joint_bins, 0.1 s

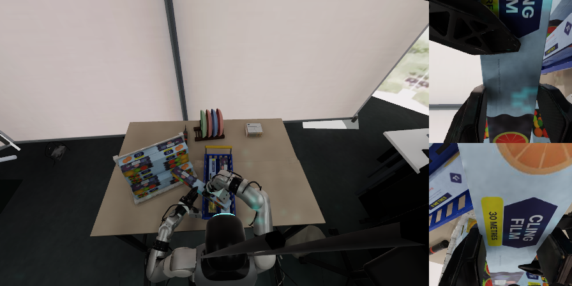R joints -136 -25 103 28 -46 -63 -2, 291 61 166, 20 29 -94, -81 59 1, 38. L joints -4 42 5 -27 44 -21 -12, 300 108 158, 81 -59 -1, -1 0 -100, 39. Camera -87 48 1020, 62 -3 -79, -3 -100 2

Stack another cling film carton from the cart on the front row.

128 128 128 128 128 128 128 91 128 128 128 128 128 128 128 85
